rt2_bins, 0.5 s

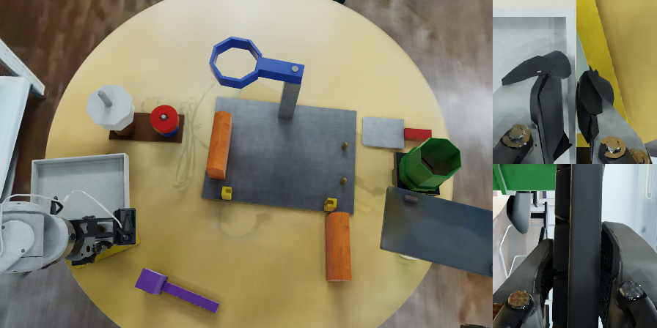R 350 -427 170, 82 58 -1, 0 1 100, 22. L 282 335 70, 15 -21 -97, -96 -25 -9, 4. Camera 221 22 918, 31 5 -95, 16 -99 0

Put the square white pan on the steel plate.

0 128 128 128 128 128 128 255 150 75 145 127 131 121 255
